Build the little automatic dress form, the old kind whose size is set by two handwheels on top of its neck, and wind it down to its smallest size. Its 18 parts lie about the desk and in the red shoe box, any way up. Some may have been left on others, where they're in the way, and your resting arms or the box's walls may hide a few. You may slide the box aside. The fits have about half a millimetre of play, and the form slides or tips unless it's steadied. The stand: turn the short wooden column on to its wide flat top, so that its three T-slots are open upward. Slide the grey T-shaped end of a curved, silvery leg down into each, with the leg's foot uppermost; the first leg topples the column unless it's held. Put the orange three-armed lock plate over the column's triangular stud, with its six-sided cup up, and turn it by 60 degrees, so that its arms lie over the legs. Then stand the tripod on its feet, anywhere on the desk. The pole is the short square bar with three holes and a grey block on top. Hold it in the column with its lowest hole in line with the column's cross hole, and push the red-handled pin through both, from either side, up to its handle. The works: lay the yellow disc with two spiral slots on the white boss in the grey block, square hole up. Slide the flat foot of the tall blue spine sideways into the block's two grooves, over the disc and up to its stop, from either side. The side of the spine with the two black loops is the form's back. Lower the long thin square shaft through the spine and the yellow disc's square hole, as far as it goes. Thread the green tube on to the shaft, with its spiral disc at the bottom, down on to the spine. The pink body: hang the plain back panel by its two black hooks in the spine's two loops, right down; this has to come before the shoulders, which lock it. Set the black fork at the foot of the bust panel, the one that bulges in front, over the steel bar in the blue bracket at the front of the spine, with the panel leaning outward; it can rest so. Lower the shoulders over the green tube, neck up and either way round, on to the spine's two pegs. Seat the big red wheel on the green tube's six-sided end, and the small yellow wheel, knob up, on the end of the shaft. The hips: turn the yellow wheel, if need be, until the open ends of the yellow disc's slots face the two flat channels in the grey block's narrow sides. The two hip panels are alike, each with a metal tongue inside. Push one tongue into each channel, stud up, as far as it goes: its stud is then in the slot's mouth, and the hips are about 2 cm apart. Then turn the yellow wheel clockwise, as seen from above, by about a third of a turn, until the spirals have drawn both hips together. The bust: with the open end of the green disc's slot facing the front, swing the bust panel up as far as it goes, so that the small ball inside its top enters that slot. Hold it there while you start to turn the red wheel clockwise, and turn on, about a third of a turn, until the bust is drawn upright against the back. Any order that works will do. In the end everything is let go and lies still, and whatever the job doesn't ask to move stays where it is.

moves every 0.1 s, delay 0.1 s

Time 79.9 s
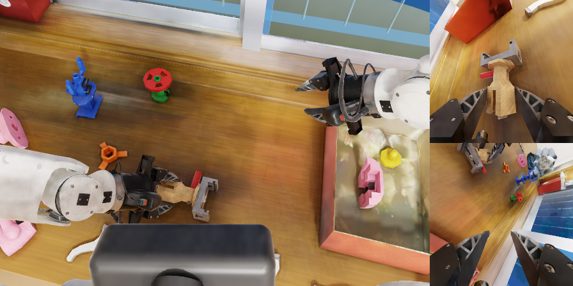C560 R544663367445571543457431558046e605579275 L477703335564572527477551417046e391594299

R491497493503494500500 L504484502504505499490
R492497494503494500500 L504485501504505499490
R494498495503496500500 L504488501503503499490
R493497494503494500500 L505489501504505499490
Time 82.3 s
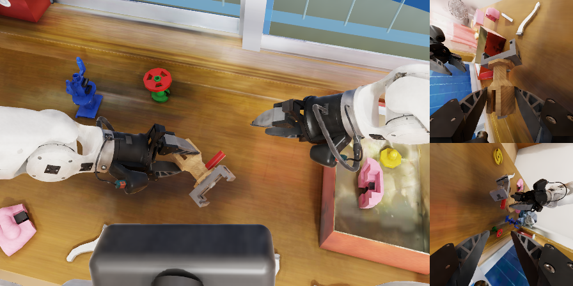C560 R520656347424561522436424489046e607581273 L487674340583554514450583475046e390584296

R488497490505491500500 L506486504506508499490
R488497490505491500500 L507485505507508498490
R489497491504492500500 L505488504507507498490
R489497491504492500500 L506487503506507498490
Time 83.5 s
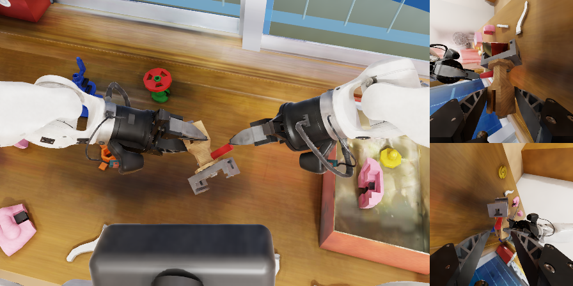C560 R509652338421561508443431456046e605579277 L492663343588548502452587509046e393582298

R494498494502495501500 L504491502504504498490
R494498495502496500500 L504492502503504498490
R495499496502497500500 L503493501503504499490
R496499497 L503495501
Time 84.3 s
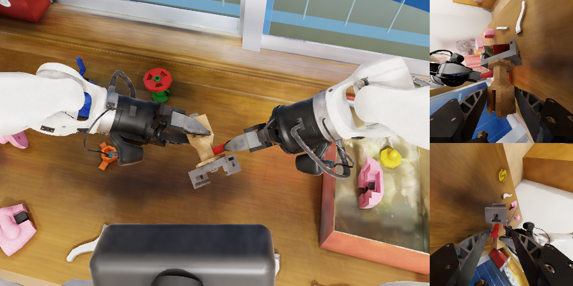C560 R506651336421561505446433449045e604578278 L493659344589546498455587519046e394581299

L503494501502503499490
L504494501502503499490
L503495501502503499490
L503494500502503499490
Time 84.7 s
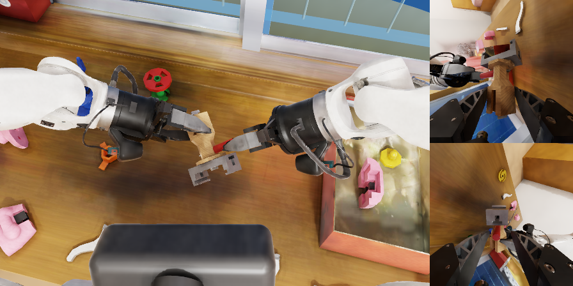C560 R506651336420560505446433449045e604578278 L494657344589546496456587524046e395581299

L503494501502503499490
L504494501503503499490
L503494501503502499490
L503494500502502499490
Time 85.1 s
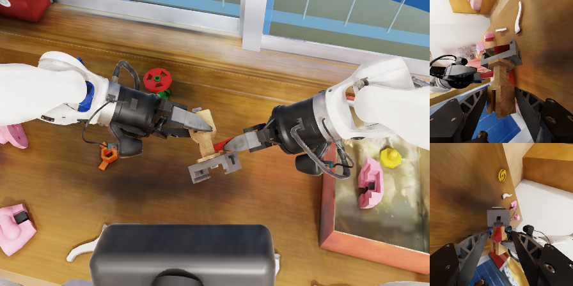C560 R506651336420560505446433449045e604578278 L495656345589546494458586528046e395581300

L503495500
L502497501
L502498500
L502498500
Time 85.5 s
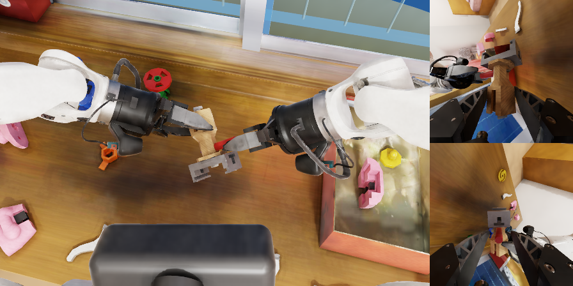C560 R506651336420560505446433449045e604578278 L495655345589545494458586530046e396581300

L502498499
L502498499
L502498499
L502498499
L502498499
L502498499
L501498500
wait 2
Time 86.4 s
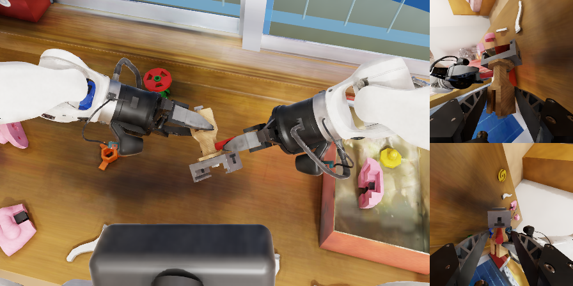C560 R506651336420560505446433449045e604578278 L495655345589545494459586530046e396581300

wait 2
R496503502500500500495
R492505503501500500495
R491507503
R491507503
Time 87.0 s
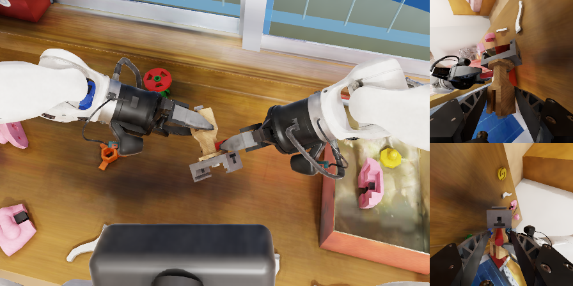C560 R504652336420560505447433448041e603578280 L495654345589545494459586530046e396580300

R492506503500499498500
R494505502
R495505503
R496505502
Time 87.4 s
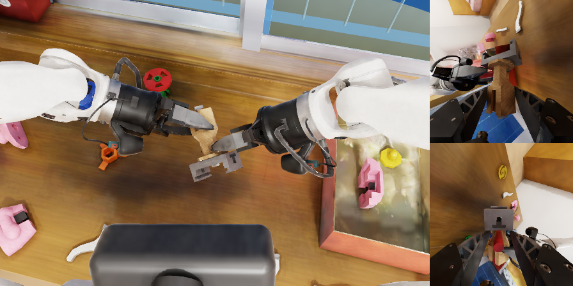C560 R501654337421561504447434448041e600577284 L495654345589545494459586530046e396580300

R496504501
R496504501
R496504501
R497504501
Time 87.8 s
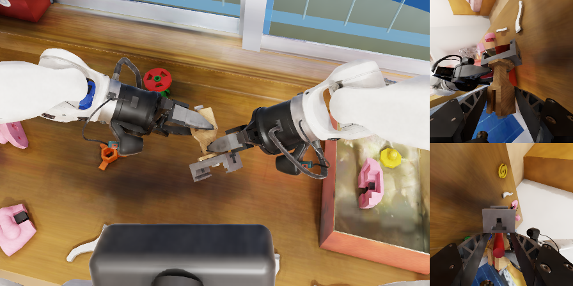C560 R499655338421561504446434448041e599577286 L495654345589545494459586530046e396580300

R497504501
R497504501
R497503501
R497503501
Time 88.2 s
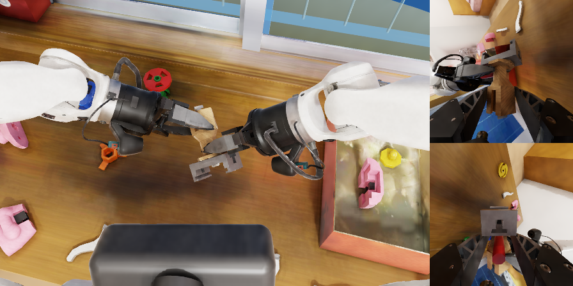C560 R497657338421561504446434448041e598577288 L495654345589545494459586530046e396580300

R498503501
R498504501
R497504502
R497504501
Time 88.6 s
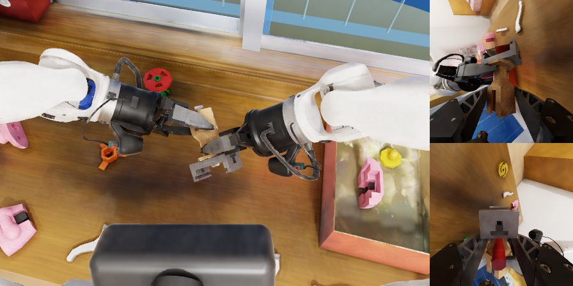C560 R496658338421561504446434448041e597577289 L495654345589545494459586530046e396580300

R497503501
R497503501
R499502501
hold
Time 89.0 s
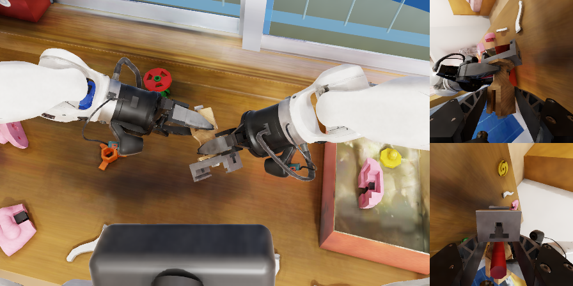C560 R495658338421561504446434448041e596577290 L495654345589545494459586530046e396580300

hold
R500501501501500500460
R500501501501500500460
R501502500501500499471
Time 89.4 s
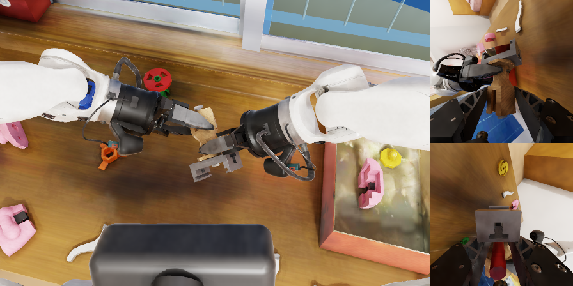C560 R495658338420560505447434448030e596577291 L495654345589545494459586530046e396580300

R501501500500500499471
R501501500500500499471
hold
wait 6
L500500499500500500514
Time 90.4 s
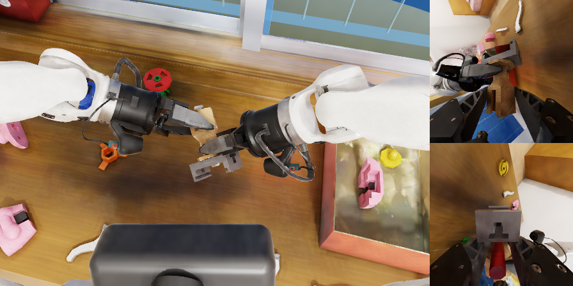C560 R495658338421561505446434447030e596577291 L495654345589545494459586530046e396580300

L500500499500500500508
L500500500500500500506
R499498500
R499498500
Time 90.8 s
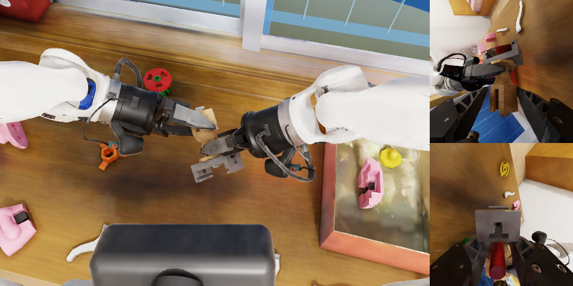C560 R495659338421562505446434448030e596577291 L495654345589545493459586530054e396580300

R499498500
R499498500
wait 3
L496499500
L492497500
L487494501
L485493501
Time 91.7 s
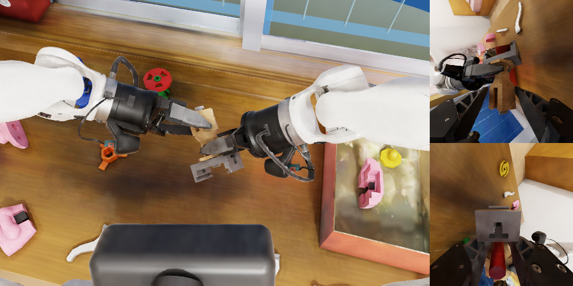C560 R495659338421561505446434448030e596577290 L493653345589545493459586530054e395580299

L486493502
L489494502
L491495501
L492496501
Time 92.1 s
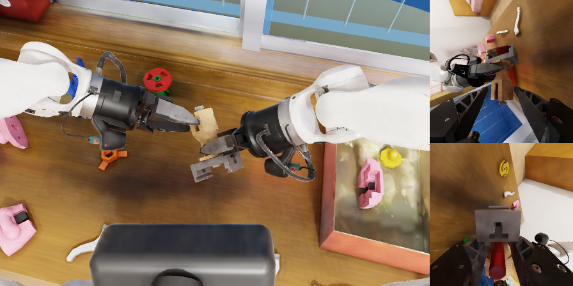C560 R495659338421561505446434447030e596577290 L488651345589545493459586530054e392580296

L492496501
L492496501
L493496501
L494497501
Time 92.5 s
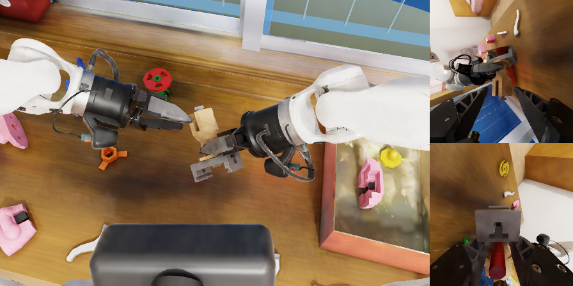C560 R495659338421561505446434447030e596577290 L485649345589545493459586530054e391580294

L496499501
hold
hold
hold
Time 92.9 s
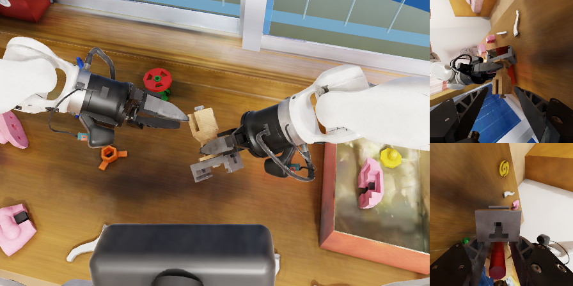C560 R495659338421561505446434447030e596577291 L484649346589545494459586530054e390579293

R495501496501498501490
R491502491503495501490
R491504489502495501490
R491503489502495501490
R491503489502494501490
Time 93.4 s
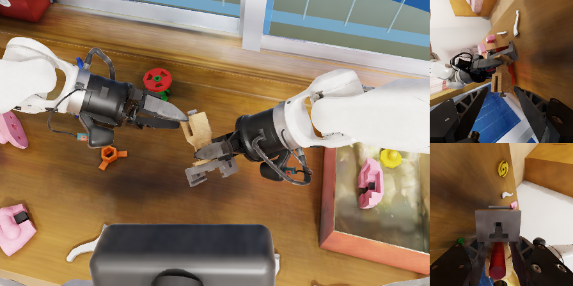C560 R492659336420559503450435442030e595578292 L484649346589545494459586530054e390580293

R490503488502494501490
R490504489503494501490
R489504487503493501490
R491503489502495501490
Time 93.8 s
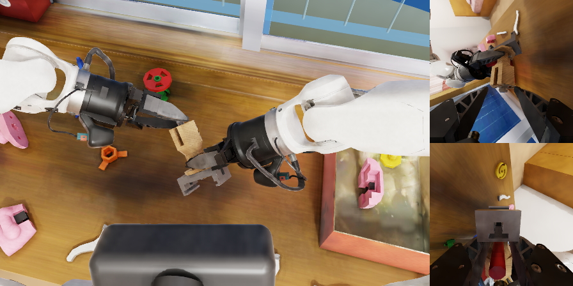C560 R488659331418558499457437435030e594578294 L484649346589545494459586530054e390580293

R491503490502495501490
R490504489502494501490
R490504488502494501490
R490503488503494501490
